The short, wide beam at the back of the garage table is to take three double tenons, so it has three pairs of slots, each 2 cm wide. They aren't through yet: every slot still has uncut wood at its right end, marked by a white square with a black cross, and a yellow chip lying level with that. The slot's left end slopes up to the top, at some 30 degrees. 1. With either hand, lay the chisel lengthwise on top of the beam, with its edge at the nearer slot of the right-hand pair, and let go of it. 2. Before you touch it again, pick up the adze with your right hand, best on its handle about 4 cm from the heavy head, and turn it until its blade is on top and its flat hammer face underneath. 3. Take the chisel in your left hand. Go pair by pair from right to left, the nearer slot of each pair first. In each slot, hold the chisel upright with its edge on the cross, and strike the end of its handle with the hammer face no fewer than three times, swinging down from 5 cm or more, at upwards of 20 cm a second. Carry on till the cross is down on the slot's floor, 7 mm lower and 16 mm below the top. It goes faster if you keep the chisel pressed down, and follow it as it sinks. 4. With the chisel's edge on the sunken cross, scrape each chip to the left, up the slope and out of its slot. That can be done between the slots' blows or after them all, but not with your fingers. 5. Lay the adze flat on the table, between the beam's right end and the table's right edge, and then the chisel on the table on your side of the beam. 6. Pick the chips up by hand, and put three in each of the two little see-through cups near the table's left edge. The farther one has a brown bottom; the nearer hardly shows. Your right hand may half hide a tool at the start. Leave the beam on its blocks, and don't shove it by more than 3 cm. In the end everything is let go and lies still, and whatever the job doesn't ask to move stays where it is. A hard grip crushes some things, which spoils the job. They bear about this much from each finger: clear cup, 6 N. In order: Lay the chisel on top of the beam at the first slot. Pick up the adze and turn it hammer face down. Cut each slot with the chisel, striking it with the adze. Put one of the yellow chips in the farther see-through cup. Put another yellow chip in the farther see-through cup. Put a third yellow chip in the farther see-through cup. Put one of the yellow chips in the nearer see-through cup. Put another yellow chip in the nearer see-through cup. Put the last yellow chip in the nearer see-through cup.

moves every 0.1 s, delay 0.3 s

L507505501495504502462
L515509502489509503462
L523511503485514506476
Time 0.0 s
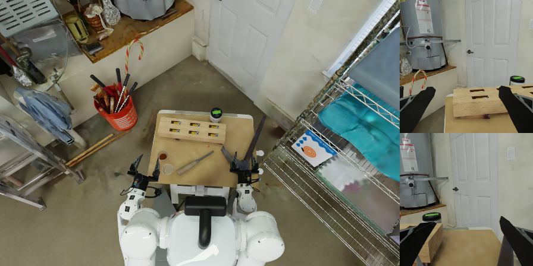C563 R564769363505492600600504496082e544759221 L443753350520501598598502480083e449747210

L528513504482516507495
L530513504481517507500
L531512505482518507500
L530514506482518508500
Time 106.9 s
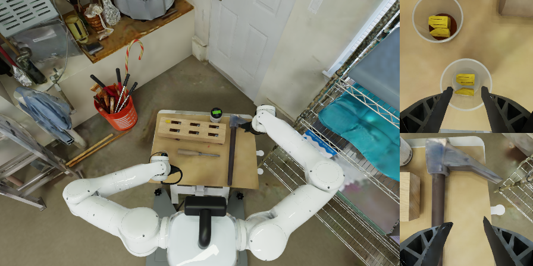C563 R575762389502596526599500489042e609681304 L460795345499597525600500501040e393713292

L496486569504501499500
L496496571
L497497571503500500500
L497497572503500500500
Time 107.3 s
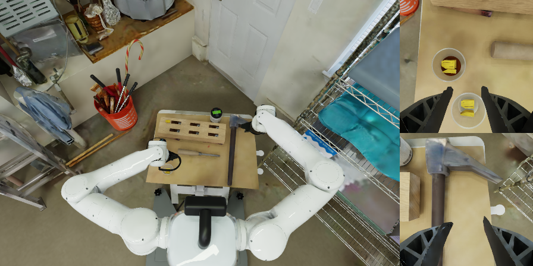C563 R575762389502596526599500489042e609681304 L459781362500596528600500499040e395709297

L497497571502500500500
L497497570502500500500
L498497568503501499500
L500503552
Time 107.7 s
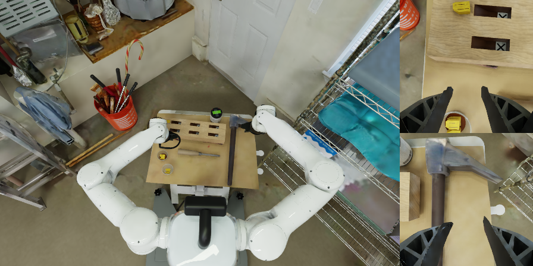C563 R575762389502596526599500489042e609681304 L457780391500595531600501498040e405711310

L500509538
L502517519
L502522506
L502517500
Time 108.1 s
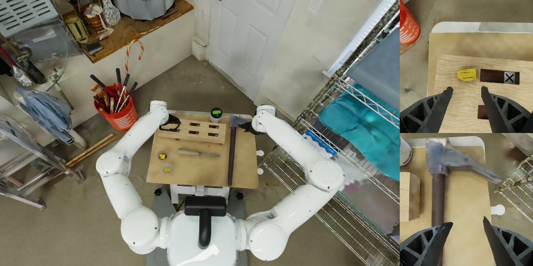C563 R575762389502596526599500489042e609681304 L456781415501594534600500497040e418713322

L501507499e500498501
Le499495501
hold
hold
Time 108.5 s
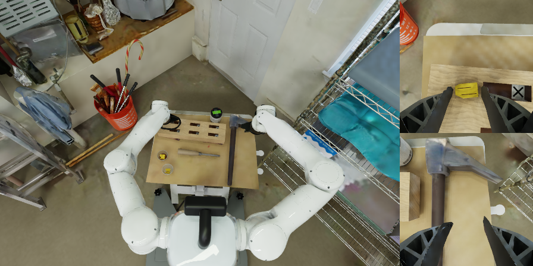C563 R575762389502596526599500489042e609681304 L456788418501594534600500497040e424715324

hold
hold
hold
hold
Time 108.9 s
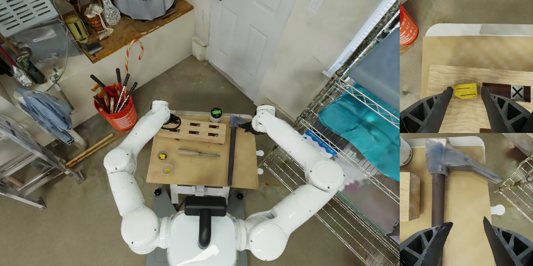C563 R575762389502596526599500489042e609681304 L456788419501594534600500497040e424714324

hold
L500500500500500500469
L500500500501500500469
L500500500501500500482
L499500499500500501484
L499501499500500501484
L500501500500500500484
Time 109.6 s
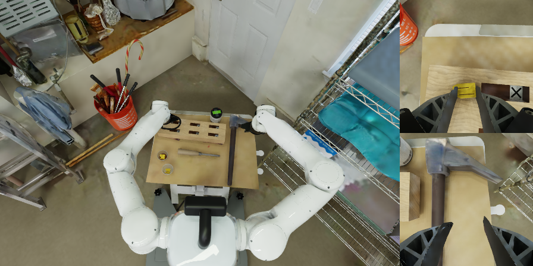C563 R575762389502596526599500489042e609681304 L456787419501594534600500498026e423714324

L501500500
hold
L501486492
L502472484
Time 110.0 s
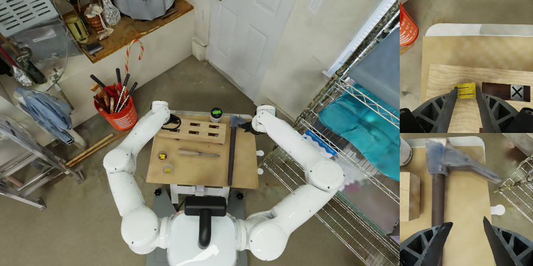C563 R575762389502596526599500489042e609681304 L456788418501594534600500498026e422713324

L503477460499500499490
L503491436498500500490
L504502423497501500490
L504504422497501500490
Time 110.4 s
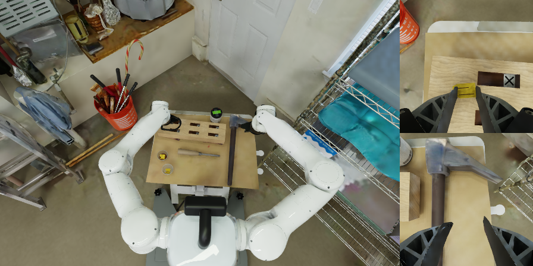C563 R575762389502596526599500489042e609681304 L457782412501594534600500498026e418712321

L503504422497501500490
L503504421497500500490
L504505424497500500490
L505507426496501500490
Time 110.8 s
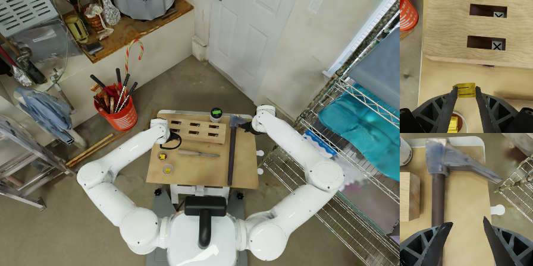C563 R575762389502596526599500489042e609681304 L459781383501595531600500497026e402710307

L502519445497500500490
L501530463
L500538480
L500541491
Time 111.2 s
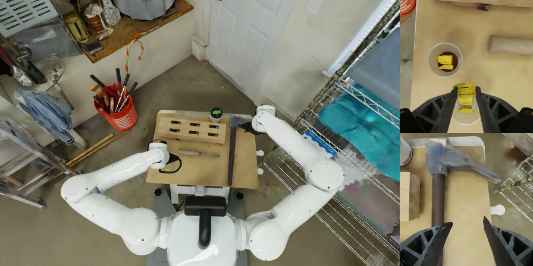C563 R575762389502596526599500489042e609681304 L460785352501596528600500497026e393710294

L500526497
L500509497
hold
hold
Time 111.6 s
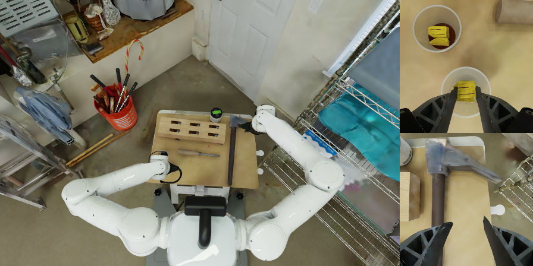C563 R575762389502596526599500489042e609681304 L460798347500596526600500498026e393712292

hold
L500500501500500500515
L500500501500500500515
L500500500500500500511
hold
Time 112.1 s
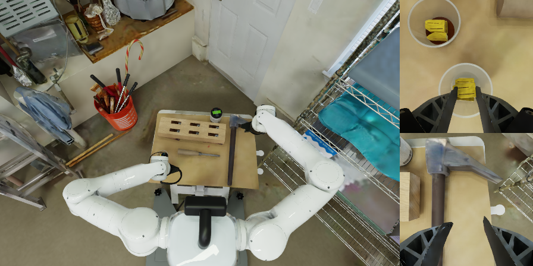C563 R575762389502596526599500489042e609681304 L460798347501597526600500498027e393713292

hold
hold
hold
L500490500
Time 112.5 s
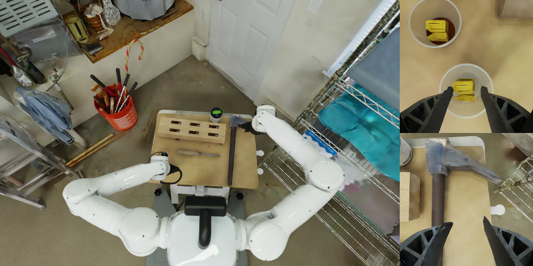C563 R575762389502596526599500489042e609681304 L460798347501597526600500498039e393713292

L500480500
L499468500
L499461499
L497456494
L495455489
L493455484
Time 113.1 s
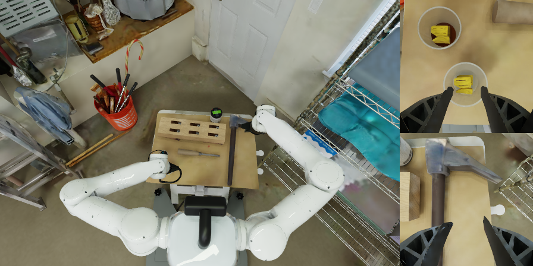C563 R575762389502596526599500489042e609681304 L460789346501597525600500498039e392710291

L493454482
L495472490
L497490499
hold
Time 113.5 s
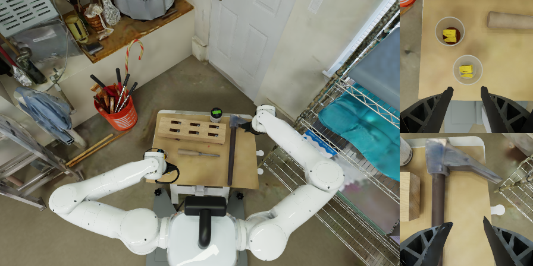C563 R575762389502596526599500489042e609681304 L458772339501597525600500497039e389704285

hold
hold
hold
hold
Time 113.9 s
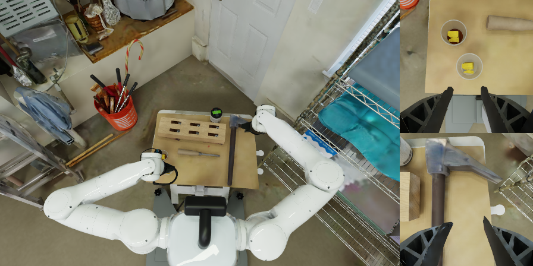C563 R575762389502596526599500489042e609681304 L457767338501596526600500498039e388702282

hold
hold
hold
hold
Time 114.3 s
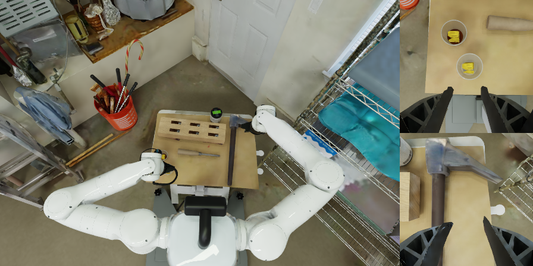C563 R575762389502596526599500489042e609681304 L457767338501596526600500498039e388702282

hold
hold
hold
hold
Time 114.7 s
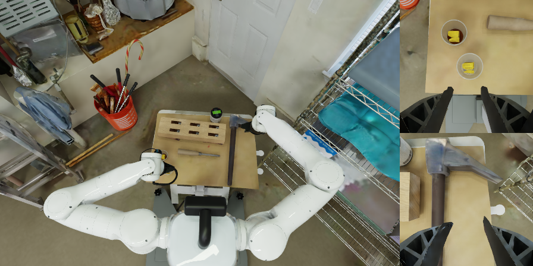C563 R575762389502596526599500489042e609681304 L457767338501596526600500498039e388702282

hold
hold
hold
hold
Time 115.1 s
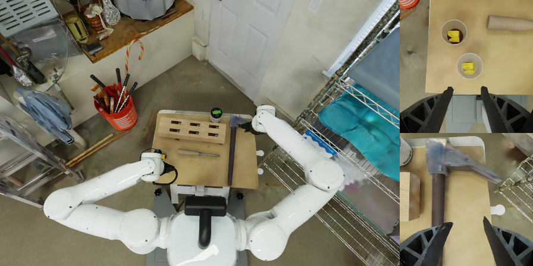C563 R575762389502596526599500489042e609681304 L457767338501596526600500498039e388702282

done
